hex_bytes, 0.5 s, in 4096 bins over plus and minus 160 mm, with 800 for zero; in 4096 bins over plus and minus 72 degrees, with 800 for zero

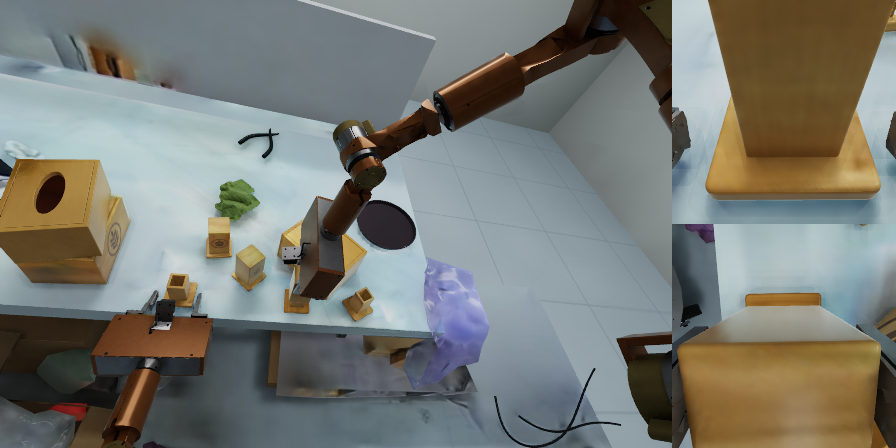R 69 541 324, -16 99 -2, -5 2 100, 42. L -154 626 291, -6 37 93, 100 0 6, 70. Base. Head -27 53. Camera 642, 19 74 65, 97 -25 0

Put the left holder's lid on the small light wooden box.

80E84E96E7F380A7F48CC7FF8087FE8007FF8012AA800800800800800
